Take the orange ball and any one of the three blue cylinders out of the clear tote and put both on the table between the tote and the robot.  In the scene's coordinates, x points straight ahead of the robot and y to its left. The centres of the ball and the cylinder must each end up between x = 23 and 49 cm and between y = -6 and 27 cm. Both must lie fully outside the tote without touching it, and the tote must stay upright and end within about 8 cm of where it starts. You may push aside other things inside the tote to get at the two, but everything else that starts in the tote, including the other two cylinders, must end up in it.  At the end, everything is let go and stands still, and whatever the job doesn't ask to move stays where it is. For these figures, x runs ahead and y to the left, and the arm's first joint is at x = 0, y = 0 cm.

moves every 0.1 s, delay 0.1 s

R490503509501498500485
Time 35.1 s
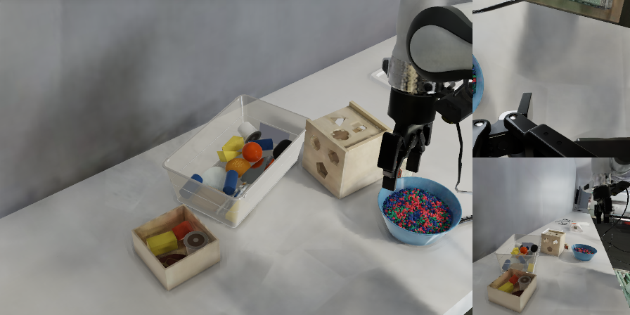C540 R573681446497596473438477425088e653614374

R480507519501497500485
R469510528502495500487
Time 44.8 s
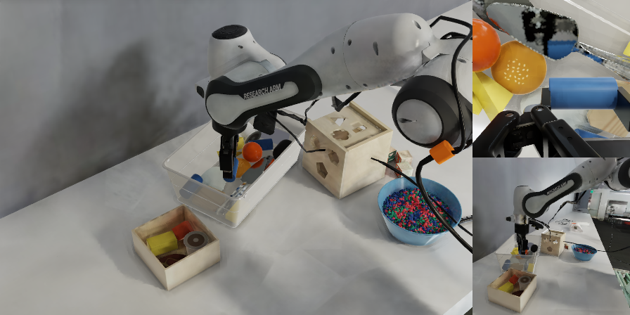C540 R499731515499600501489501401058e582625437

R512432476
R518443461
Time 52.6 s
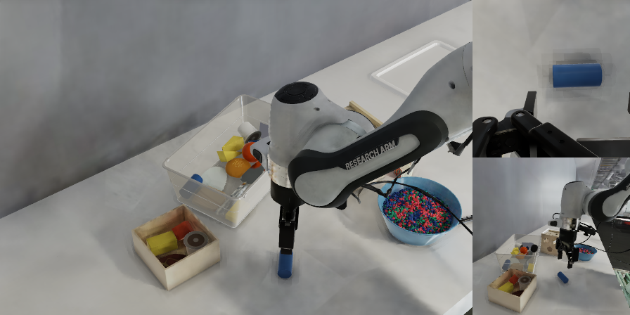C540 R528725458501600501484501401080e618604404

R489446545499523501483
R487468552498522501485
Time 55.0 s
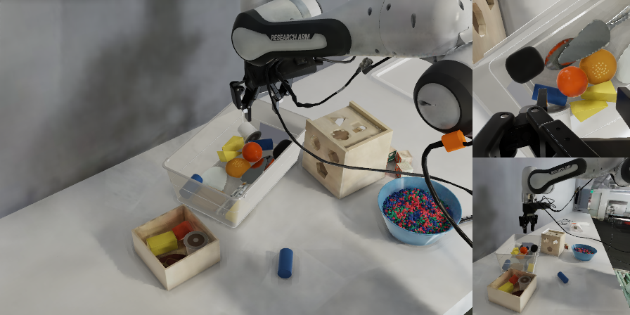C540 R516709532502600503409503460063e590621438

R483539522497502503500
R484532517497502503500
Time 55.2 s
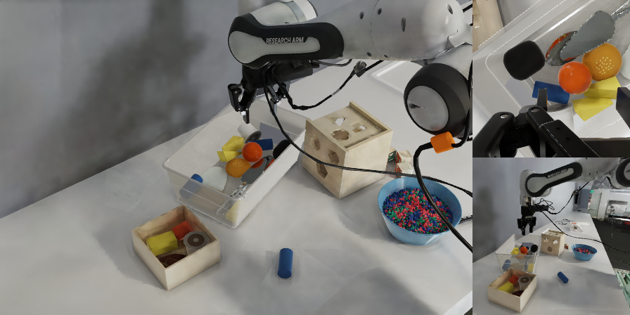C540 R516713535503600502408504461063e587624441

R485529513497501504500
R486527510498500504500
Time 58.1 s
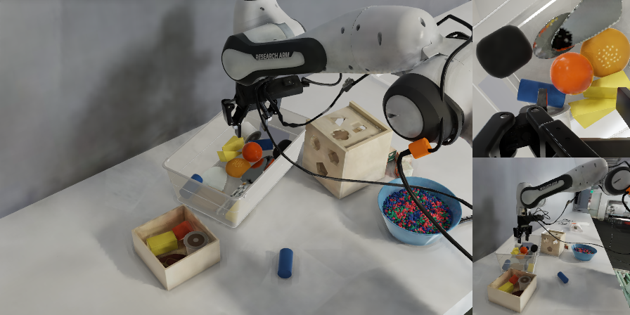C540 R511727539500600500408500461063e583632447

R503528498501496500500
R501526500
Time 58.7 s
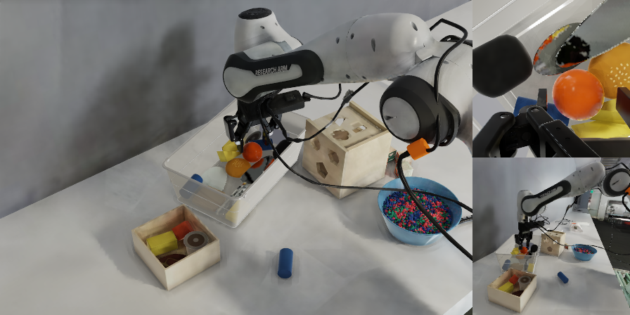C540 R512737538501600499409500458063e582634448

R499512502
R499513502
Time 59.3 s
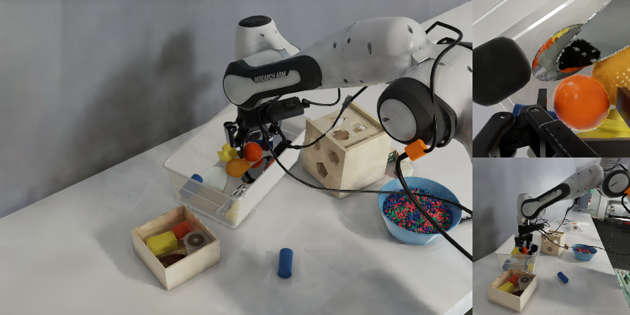C540 R512741538501600499410500457063e581635449

R499504502
R499504502
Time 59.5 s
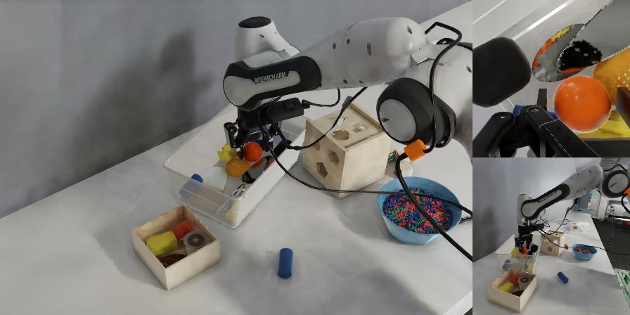C540 R512742538501600499410500457063e581635449

R500504502
R500503501
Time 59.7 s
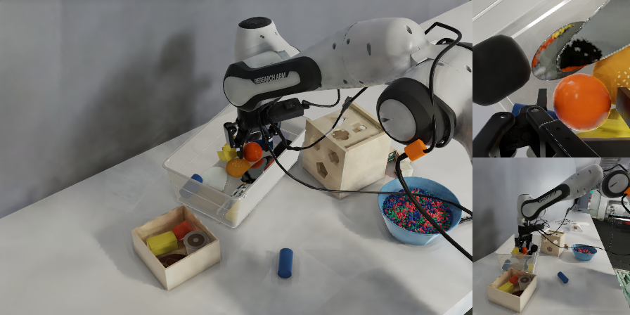C540 R512742538500600500410500457063e581635449

R500502500
hold
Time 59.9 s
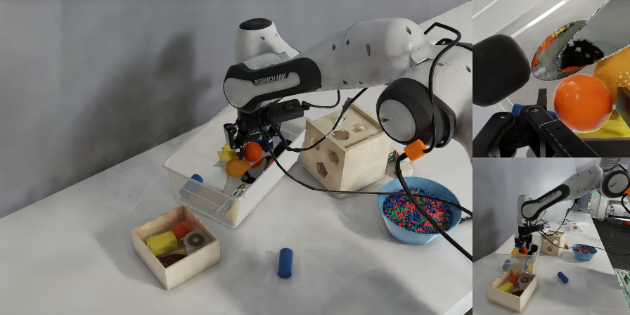C540 R512742538500600500410500457063e581635449

hold
hold
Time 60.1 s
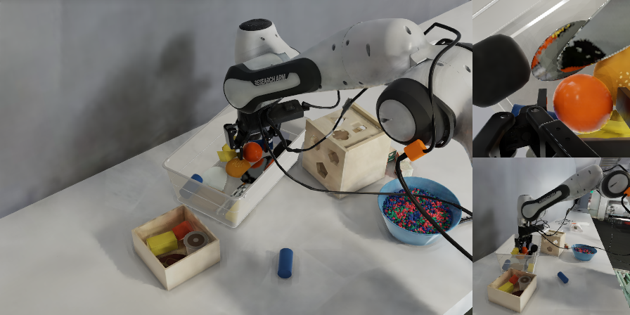C540 R512743538500600500410500457063e581635449

hold
R501499500500499500460
R501499500500499500460
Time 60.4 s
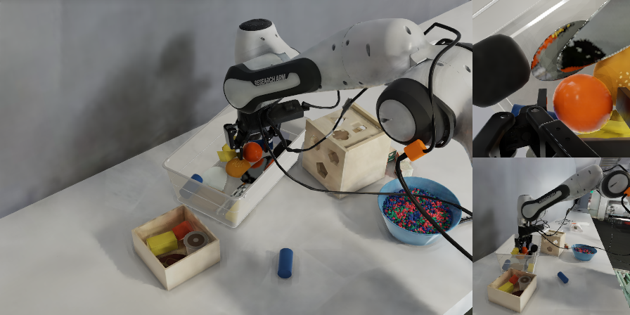C540 R512743538500600500410500457062e581635449

R501499500500500500460
R501499500500500500460
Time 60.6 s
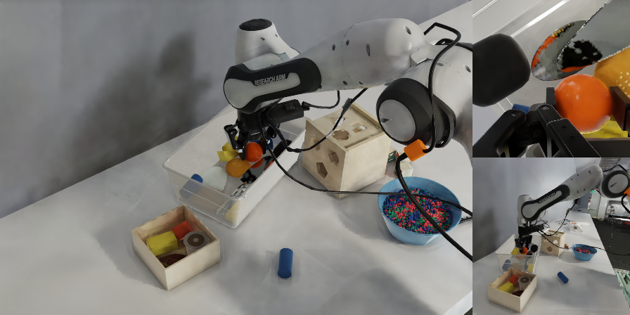C540 R512743538500600500410500457050e581635449

R501499500500500500460
R501499500500500500460
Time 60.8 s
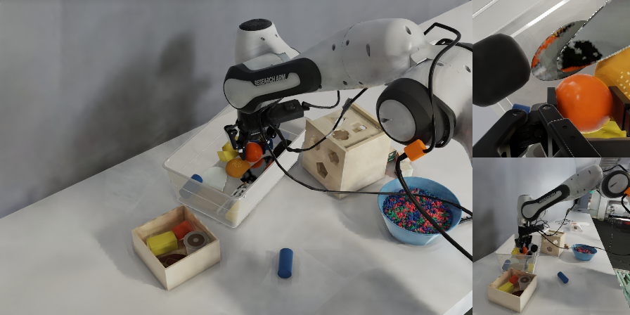C540 R512743538500600500410500457049e581635449

R501486500500500500460
R500472500
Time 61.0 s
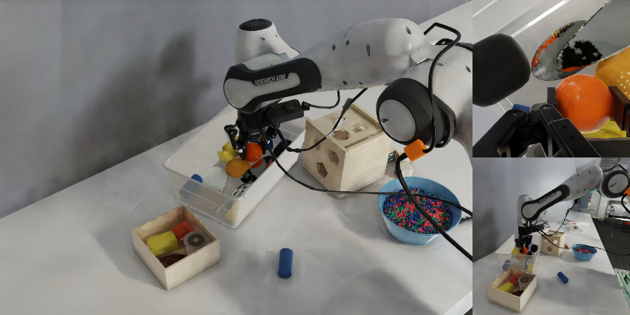C540 R512743538500600500410500457049e581635449

R500452500
R501435499
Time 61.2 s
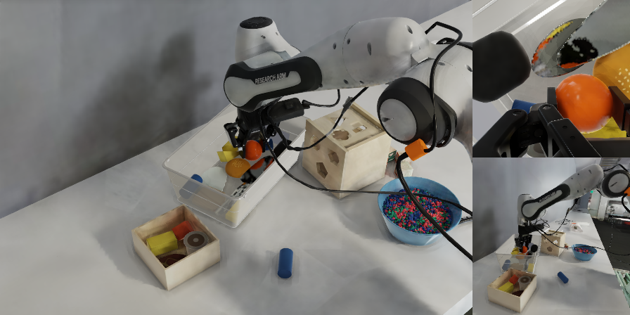C540 R512740539499600501410499457049e582634449

R505424493
R508419489
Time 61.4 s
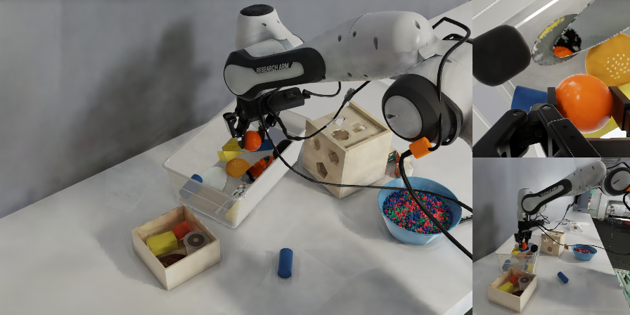C540 R511732539498600501410499457049e583632447

R517429474498500497490
R525439461498500497490
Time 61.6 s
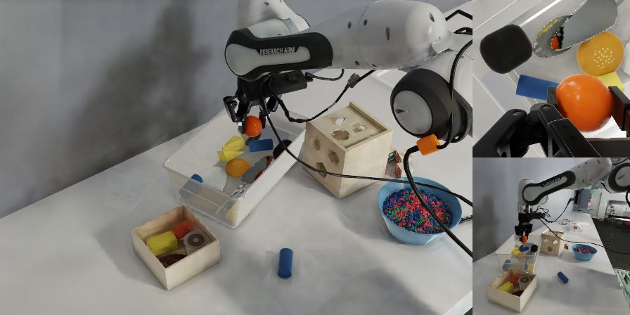C540 R512720538497600501410498457049e586628445

R529460453499500497490
R532478447499500496490
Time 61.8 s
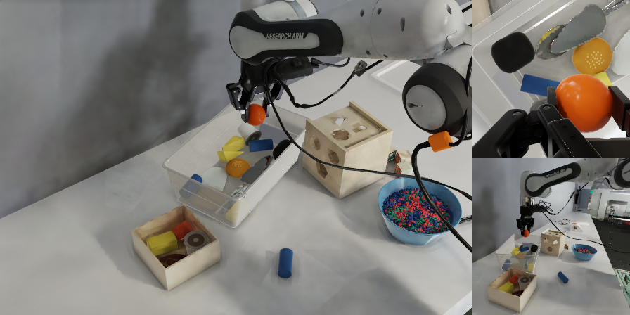C540 R514711534497600501410497456049e589623441

R534489444499501496490
R527495458500501496490
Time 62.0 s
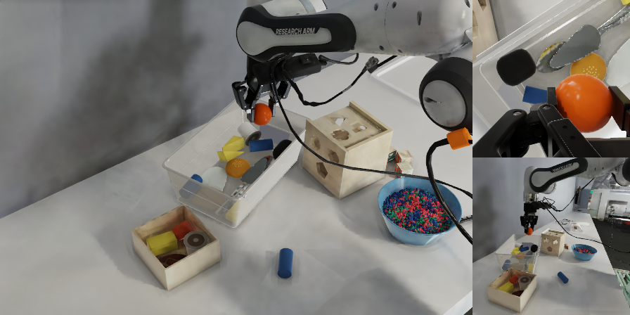C540 R517707528497600499411497455049e593619436

R526497460501502497490
R526498460502503498490
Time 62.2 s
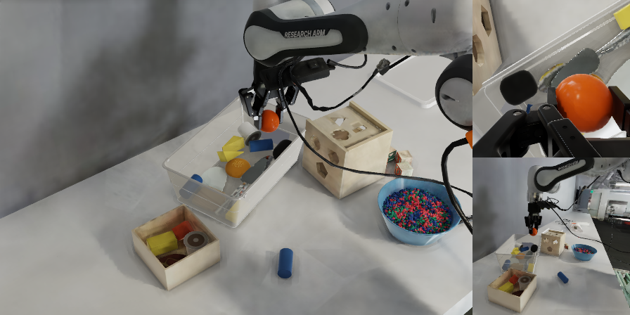C540 R521707521498600498411497455049e596615432

R528498456503503498490
R522496465503503498490
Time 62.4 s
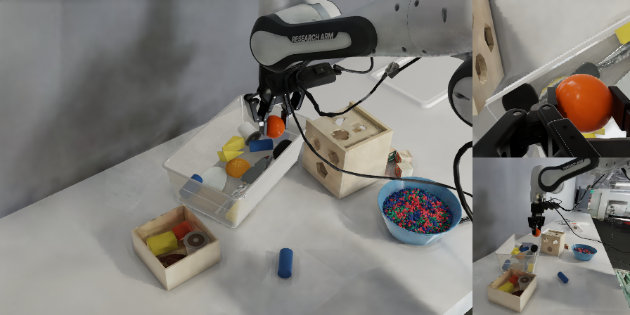C540 R523707516499600497411498455049e599612428

R523495463503503498490
R524494462503503499490
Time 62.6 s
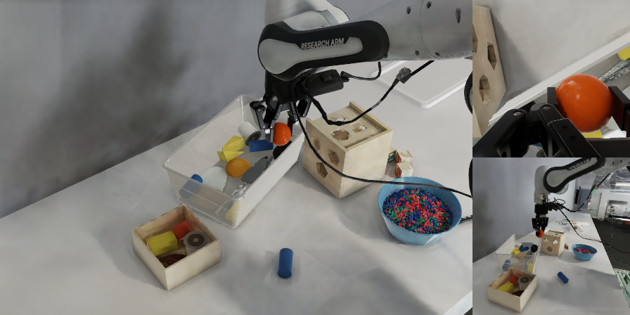C540 R526707511499600497411498455049e603610424

R527495458503503499490
R522495467503502499490
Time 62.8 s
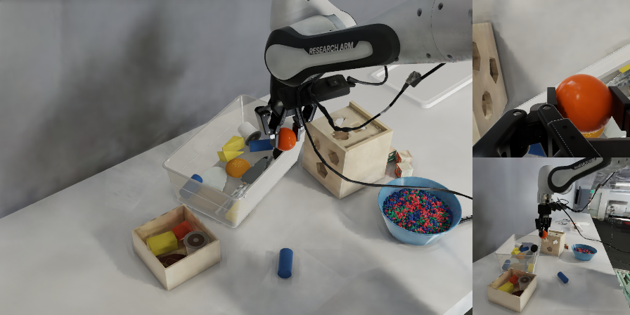C540 R529707506499600497411498455049e606608421

R522495465503502499490
R523496464503503499490
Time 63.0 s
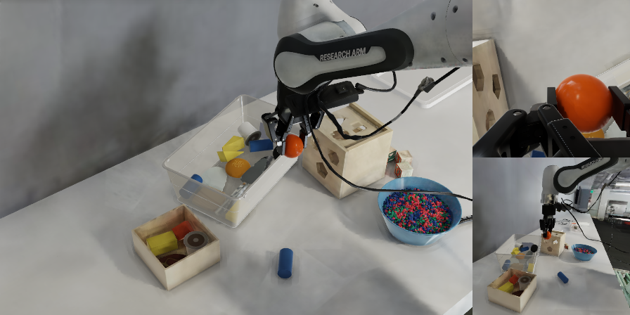C540 R532707500499600497411498455049e610606417

R525497459503503499490
R520496469503503499490
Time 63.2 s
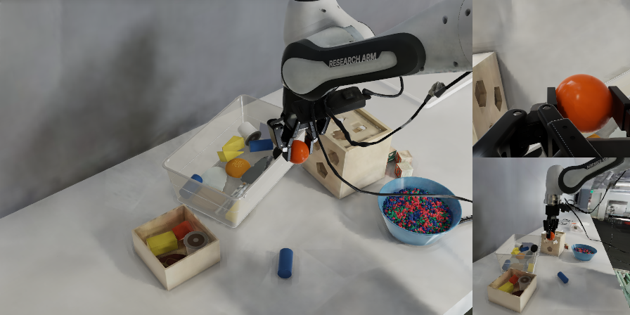C540 R535708495499600497411498455049e613605413

R520500468503503499490
R521506468503503499490
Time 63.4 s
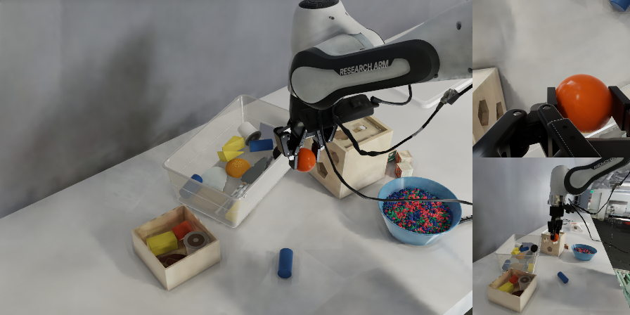C540 R538708490500600497411498455049e617604410

R523512464503503499490
R521521466504503500490
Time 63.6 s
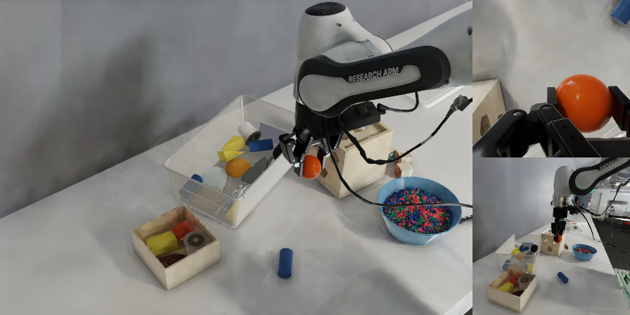C540 R540710486500600497411498455049e620604407

R519528470504503500490
R517532474503502500490
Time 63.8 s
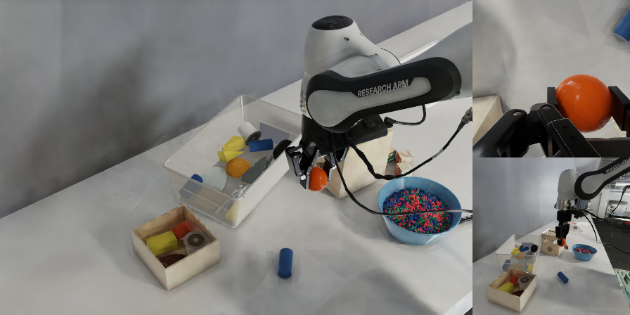C540 R543714480500600497411499455049e622604404

R512537481503502500490
R508539487503502500490
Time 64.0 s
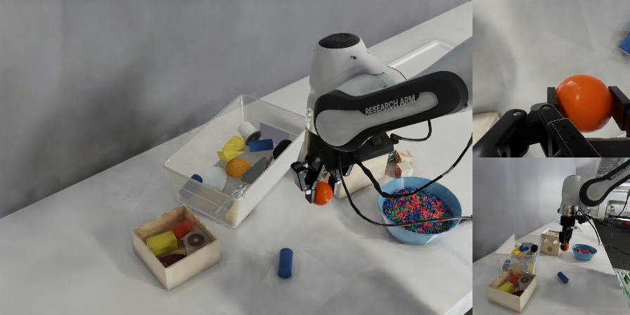C540 R546720476500600497411499455049e624604402

R504539492503503499490
R501528496502503499490
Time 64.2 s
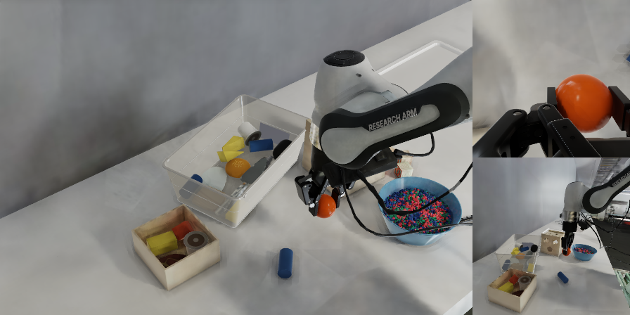C540 R548726474499600498411498455049e624604402

R498526500502503499490
R496523503502502499490
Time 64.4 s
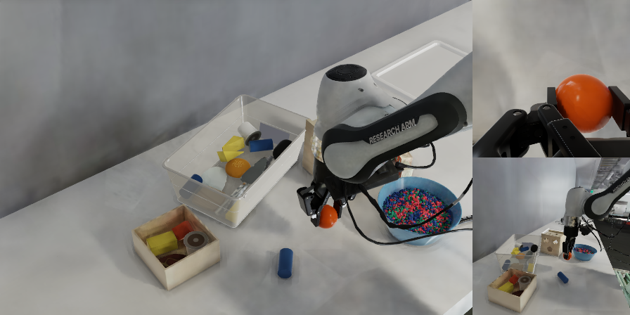C540 R549731473499600498411499455049e622604403

R495522504502502499490
R495521504
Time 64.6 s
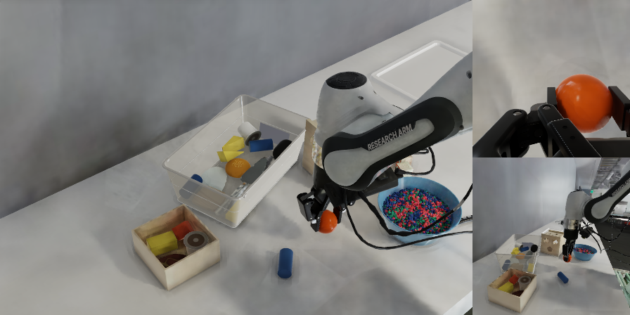C540 R549735473499600499411499455049e621604405

R495515504
R494512504
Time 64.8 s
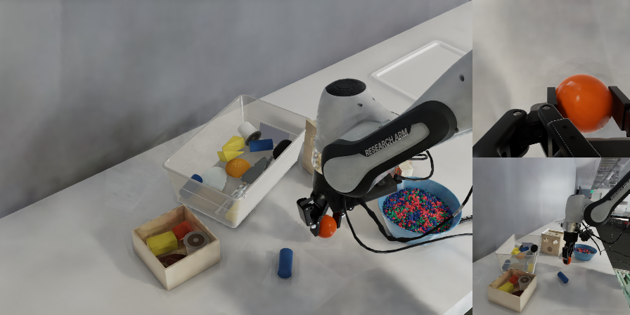C540 R549738473499600499411499455049e619604406

R494509504
R494509504
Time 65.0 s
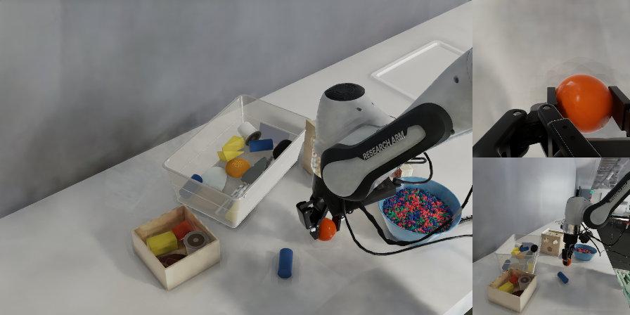C540 R549740473499600499411499455049e618604408

R495509504
R495509503
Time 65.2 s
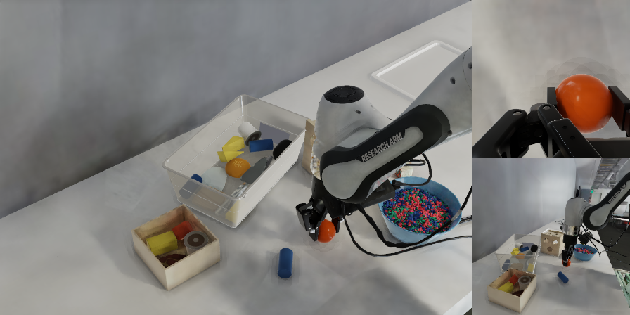C540 R549742473499600499411499455049e617604409

R495508503
R495507503
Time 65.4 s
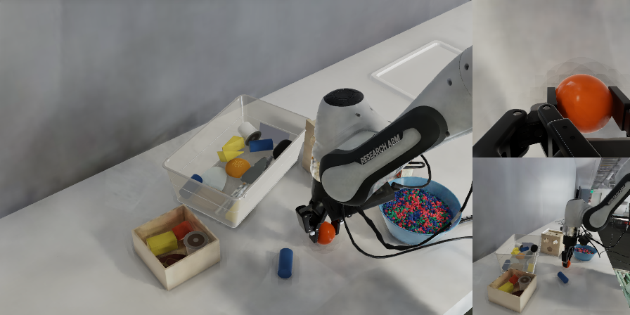C540 R549743473499600499411499455049e616604409

R495504503
R495502503
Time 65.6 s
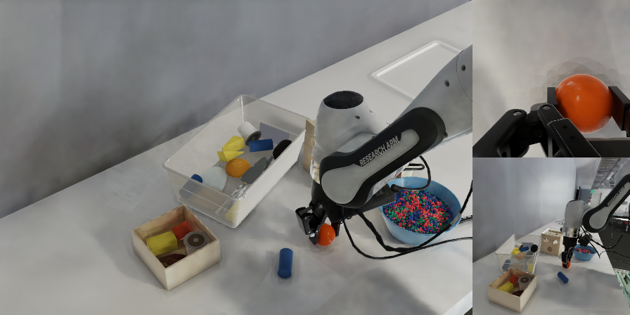C540 R549744473499600499411499455049e615605410

R495501503
R495500503
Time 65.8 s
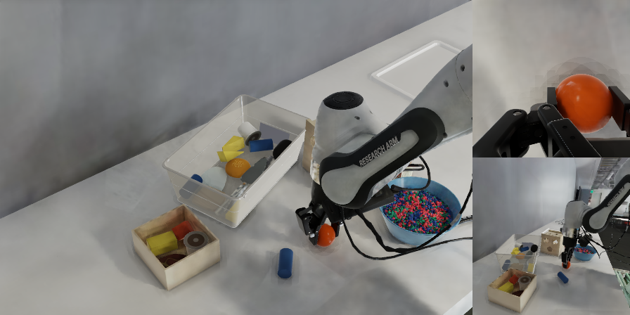C540 R549744473499600499411499455049e615605410

R495500503
R496500503
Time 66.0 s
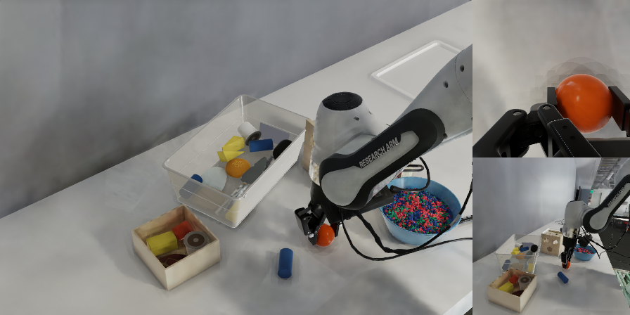C540 R548744473499600500410499456049e615605410

R497500504
R498500504
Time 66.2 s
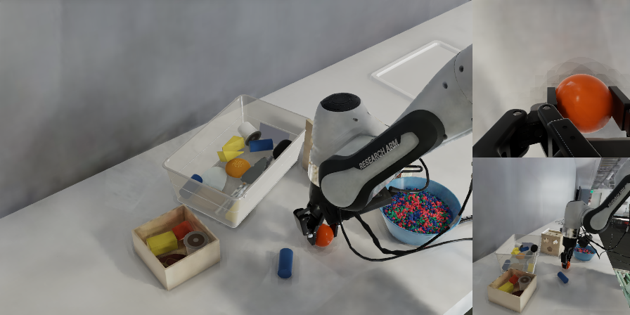C540 R548744473500600500410500456049e615605410

R499500504
R500500502
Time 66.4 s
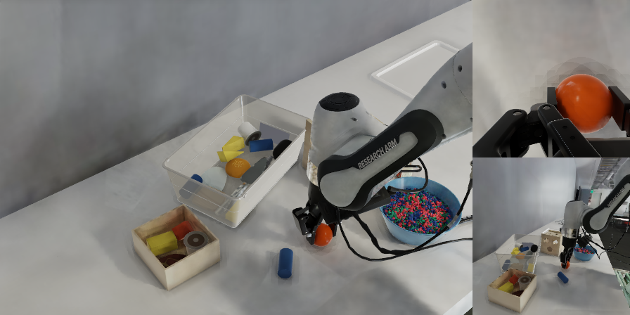C540 R547744473500600500410500457049e614605411

hold
hold
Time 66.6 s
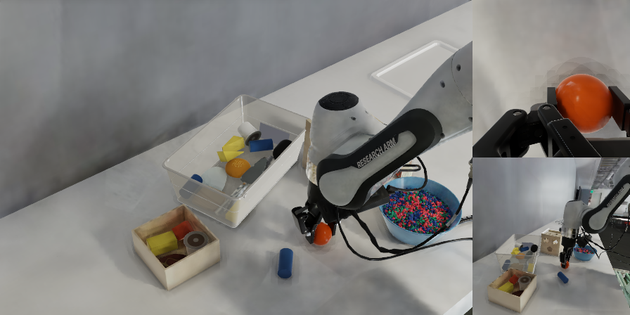C540 R547744474500600501410500457049e614605411

hold
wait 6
R502500499499500500540
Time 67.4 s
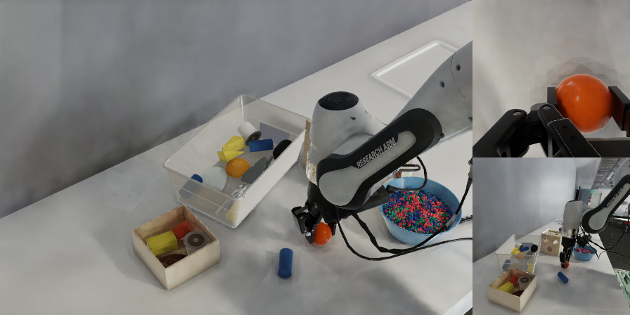C540 R547744474500600501410500457049e614605411

R502500499499500500540
R502499499499500500540
